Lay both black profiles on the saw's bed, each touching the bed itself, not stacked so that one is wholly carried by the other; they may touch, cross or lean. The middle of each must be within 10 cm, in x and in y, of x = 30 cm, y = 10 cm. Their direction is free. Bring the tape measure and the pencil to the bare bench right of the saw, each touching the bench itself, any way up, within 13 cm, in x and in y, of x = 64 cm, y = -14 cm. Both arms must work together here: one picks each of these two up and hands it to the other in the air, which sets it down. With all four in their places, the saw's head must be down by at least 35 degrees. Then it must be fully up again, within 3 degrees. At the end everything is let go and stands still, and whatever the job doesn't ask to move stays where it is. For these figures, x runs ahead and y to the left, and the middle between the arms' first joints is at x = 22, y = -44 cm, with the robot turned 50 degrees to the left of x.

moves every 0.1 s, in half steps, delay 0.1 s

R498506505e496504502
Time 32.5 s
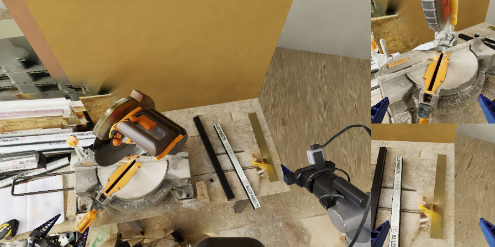C560 R589731347477559578596499528103e617733252 L407731295535525590593500464103e409674183

R494520522500504506500e488514503
R485544543502508510500e476526504
R474570558501512513500e461538505
R457592565501512513500e450544505
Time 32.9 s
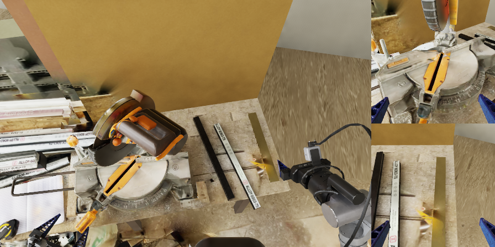C560 R588737353479556580597503524103e613736252 L407731295535525590593500464103e409674183

R439606566503510512500e440548505
R417616560503506507500e431550505
R393620550503500503500e424546505
R370612540506494500500e422542504
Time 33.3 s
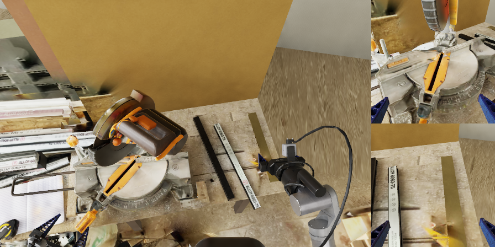C560 R575758367481552583598509517103e601746253 L407731295535525590593500464103e409674183

R351596527509490496500e420536500
R340576511511484495500e422530500
R340556499514480497500e429524497
R358538491513482495500e442516496
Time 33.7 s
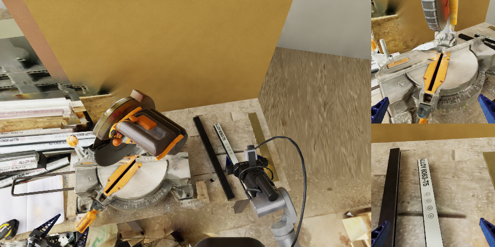C560 R545775372476546585597504525103e585753253 L407731295535525590593500464103e409674183

R385522489511484495500e456510499
R427510491507488497500e474506500
R472504496e489502500
R496502500
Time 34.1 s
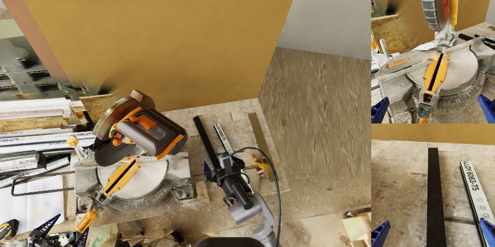C560 R526779370469541586594500534103e577755253 L407731295535525590593500464103e409674183

hold
hold
hold
R499510507493500499480
R497522514486500497480
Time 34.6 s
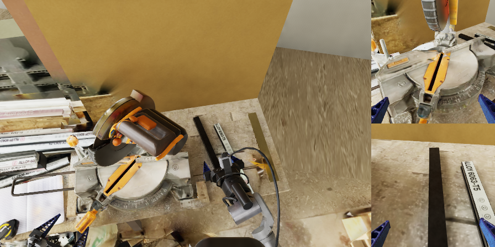C560 R525780370468542585594500535100e577755253 L407731295535525590593500464103e409674183

R497534519487500495461
R499542518489500494471e513482542
R497542514490500496483e518482538
R498530512494500496500
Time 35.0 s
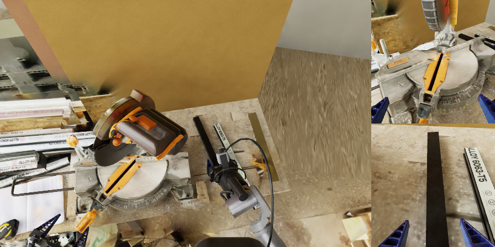C560 R525787374470550581594500534058e577752260 L407731295535525590593500464103e409674183

R497524508495500498500
R498520505e509490518
R496514506e513490516
R499514503
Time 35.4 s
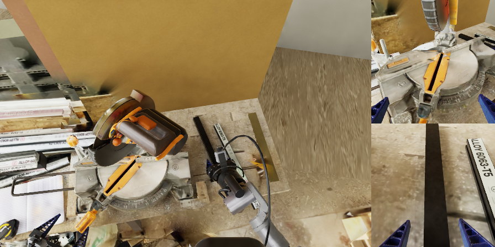C560 R524791375471553580594501534057e578750264 L407731295535525590593500464103e409674183

R501512502
R501512502
R499512503
R499512503e508492510
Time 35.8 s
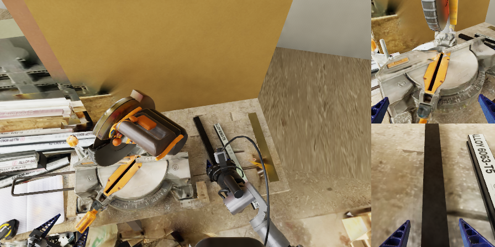C560 R524794376471553580594500534057e579750265 L407731295535525590593500464103e409674183

R499508503e513492512
R503502501499498498460
R500500500500500500460
R503498501502500499473
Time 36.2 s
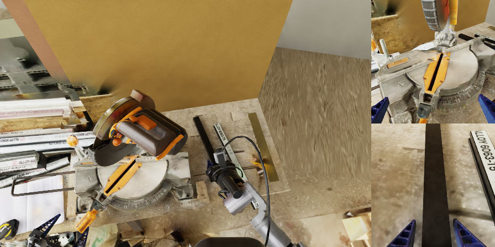C560 R524795376470553579594500535036e580749266 L407731295535525590593500464103e409674183

R499500498500500500490
R499500498500500500490
R500500500500500500490
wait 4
R500476500
R500452500
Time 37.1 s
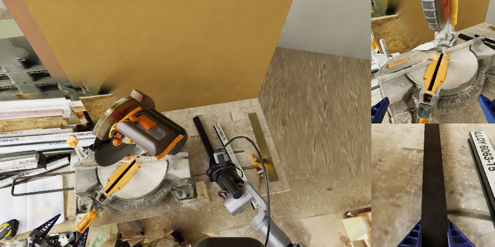C560 R524795376471553579594500534027e581749267 L407731295535525590593500464103e409674183

R496412502
R496386502
R495376489504488500490
R495380472503480501490
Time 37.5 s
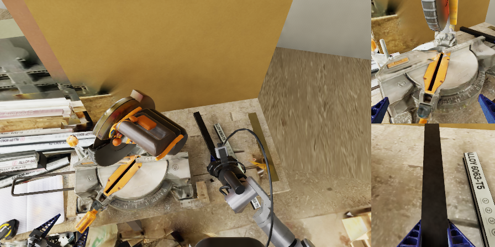C560 R524779374470554578593500536027e585746269 L407731295535525590593500464103e409674183

R499410451503472501490
R496432437504464500490
R501466428502464499490
R497476430503464501490
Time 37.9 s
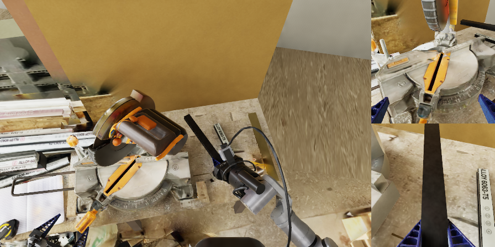C560 R523763363453554570583500555027e598740269 L407731295535525590593500464103e409674183

R500488459501480502490
R501488461503480501490
R497486439503468501490
R502490458500478500490
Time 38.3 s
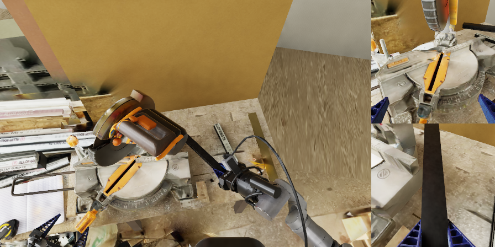C560 R523761351439553559570500571027e608735265 L407731295535525590593500464103e409674183

R494490464500478500490
R482488447503468501490
R468492444502466499490
R451496449500464500490
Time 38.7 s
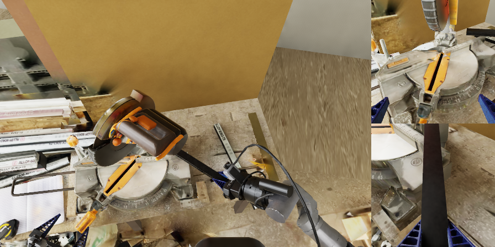C560 R520759341429553546554500584027e614730264 L407731295535525590593500464103e409674183

R463496472500476500490
R459502491500486500490
R438504491500482500490
R424504488501478502490
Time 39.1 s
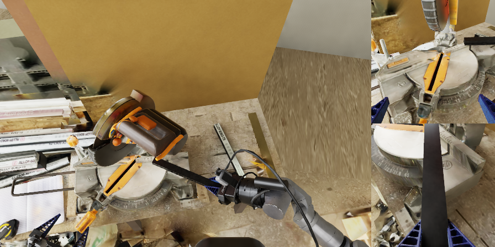C560 R511760335422553533539500592027e612729268 L407731295535525590593500464103e409674183

R455502497500488500490
R455504501498492501490
R440506507500490500490
R425508507500488500490
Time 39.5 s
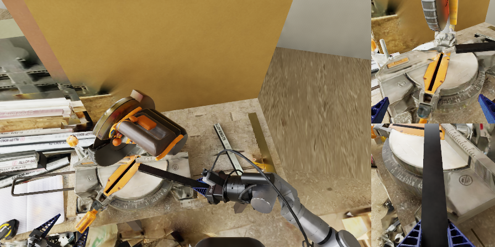C560 R499761334419553525529500596027e604731274 L407731295535525590593500464103e409674183

R455504506500492500490
R455504506500492500490
R439508510500490500490
R423506508500488500490
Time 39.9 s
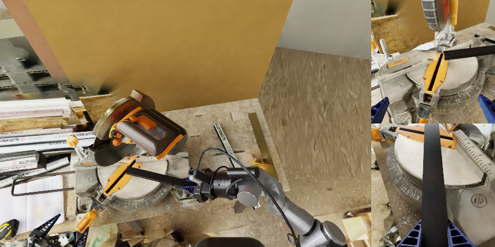C560 R488762336418553519523500597027e595732280 L407731295535525590593500464103e409674183

R455506506500494500490
R455506506500494500490
R439508510500490500490
R423504508501488502490
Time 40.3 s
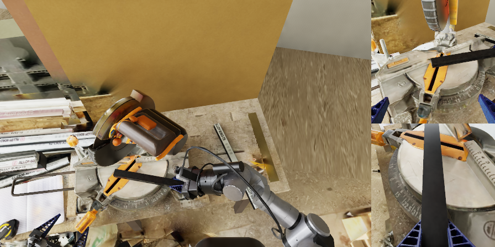C560 R477764337417553514516500599027e585732286 L407731295535525590593500464103e409674183

R454504508500494500490
R463512515498496501490
R462518524500496500490
R460518525498496501490
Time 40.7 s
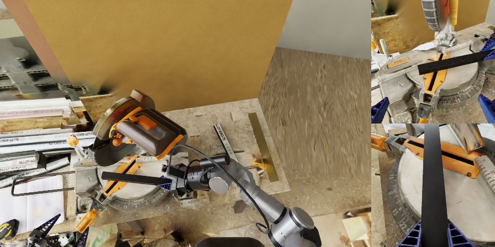C560 R466766339416553509511500599027e574730289 L407731295535525590593500464103e409674183

R468514522
R475510519500498500490
R486502512
R490502513
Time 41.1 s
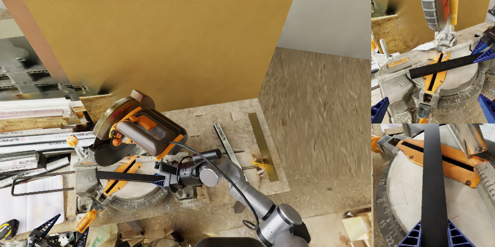C560 R461770342416554507508500600027e566728291 L407731295535525590593500464103e409674183

R490504513e491484510
R489504511e492482512
R496506510
R496506510
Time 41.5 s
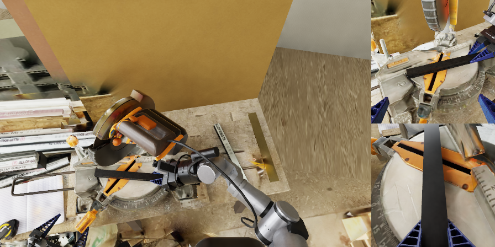C560 R459771344416553507508500600027e564726293 L407731295535525590593500464103e409674183

R490502508
R490502508
R493500509
R496500506e496488506
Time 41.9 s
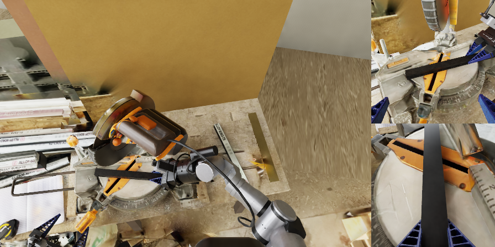C560 R458772346416554507508500600027e562725293 L407731295535525590593500464103e409674183

R497498503e500488506
hold
hold
hold
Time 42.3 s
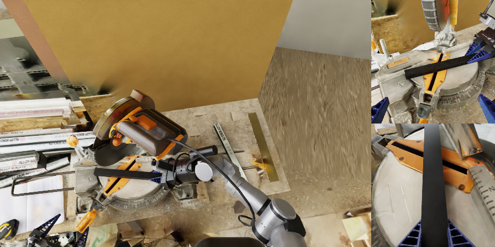C560 R457772346416553507508500600027e561724294 L407731295535525590593500464103e409674183

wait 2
R501498502500500500514
R500500500500500500511
R500500500500500500508
hold
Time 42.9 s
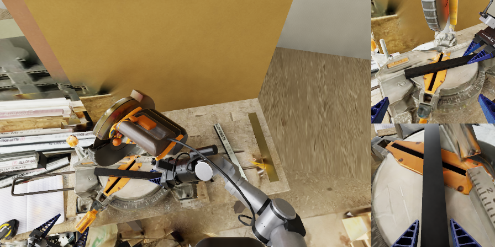C560 R457772346416553507508500600037e562724294 L407731295535525590593500464103e409674183

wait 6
R521486498
R542472496
R560474495500498500505
R566480492501498502505
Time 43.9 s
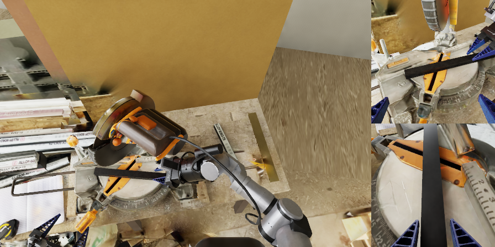C560 R463769346416553507509500600038e568724294 L407731295535525590593500464103e409674183

R571484493
R545488493
R543490493500504500500
R557488492500508500500
